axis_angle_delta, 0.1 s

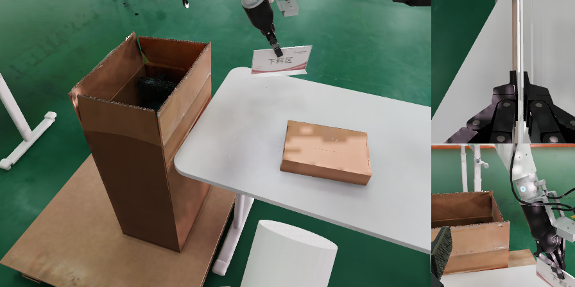R 388 -47 493, 21 97 -11, 98 -20 5, 97. L 613 188 153, 35 -36 -87, -86 -49 -15, 3. Camera -421 16 756, 65 26 -71, 37 -93 0

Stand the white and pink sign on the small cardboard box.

left position: -0.4 -0.1 0.6; rotation: -0.20 0.88 -0.43 0.9; gripper: 0.0
